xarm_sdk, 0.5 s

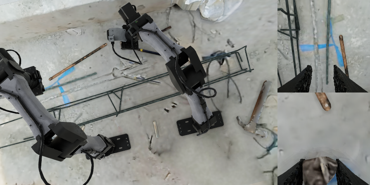R 428 34 15, 6 41 -91, 98 -18 -2, 43. L 299 383 161, -1 5 -100, 100 8 -1, 32. Camera 115 39 1004, 8 -2 -100, -24 -97 0
right.set_servo_cartesian([428.3, 33.9, 14.6, -178.9, -24.3, 79.5])
right.set_gripper_position(388)
left.set_servo_cartesian([299.2, 383.3, 160.8, -179.4, -3.0, 94.4])
left.set_gripper_position(293)

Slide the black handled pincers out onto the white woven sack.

right.set_servo_cartesian([422.5, 40.5, 15.5, -177.7, -24.9, 79.5])
right.set_gripper_position(0)
left.set_servo_cartesian([299.3, 383.3, 160.5, -179.4, -3.0, 94.3])
left.set_gripper_position(296)
